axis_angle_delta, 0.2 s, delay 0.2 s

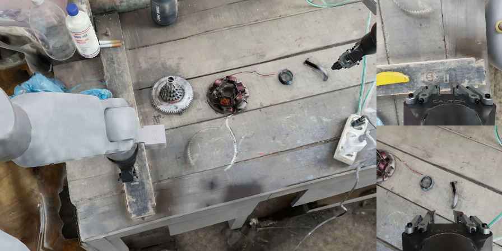R 603 -418 133, 27 14 -95, 46 -89 0, 37. L 446 153 54, 0 0 -100, -100 8 0, 21. Camera 111 87 1006, 42 -9 -90, -22 -98 0

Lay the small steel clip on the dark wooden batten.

right gripper: 3.7
left position: -1.1 4.3 8.4; rotation: -0.48 0.83 0.28 0.3; gripper: 2.1
